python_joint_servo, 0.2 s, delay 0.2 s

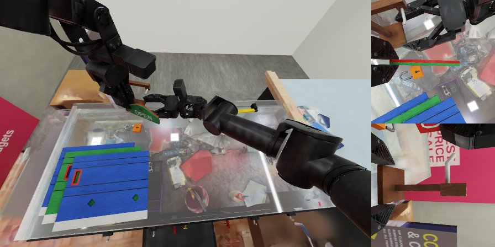R joints -53 -14 78 -52 -49 -16 34, 530 153 188, 23 95 -20, 97 -23 0, 64. L joints 43 150 34 -106 45 15 -53, 455 173 293, -1 -1 -100, -88 48 0, 8. Camera 164 26 656, 50 -10 -86, -8 -99 7
right.servo_j([-0.919, -0.251, 1.365, -0.907, -0.854, -0.286, 0.598])
right.gripper.move(0.064)
left.servo_j([0.750, 2.624, 0.592, -1.848, 0.780, 0.259, -0.927])
left.gripper.move(0.008)

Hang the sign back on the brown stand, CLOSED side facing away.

right.gripper.move(0.050)
left.servo_j([0.768, 2.647, 0.621, -1.820, 0.986, 0.503, -0.862])
left.gripper.move(0.000)
